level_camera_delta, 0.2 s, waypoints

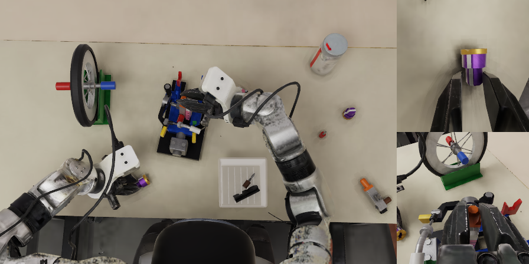R -27 801 268, -88 40 28, 35 13 93, 12. L -133 921 120, 53 84 3, 45 -25 -86, 15. Camera 938, 0 97 25, 100 0 0

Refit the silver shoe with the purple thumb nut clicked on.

R497498501501501500488 L500461516506508502485
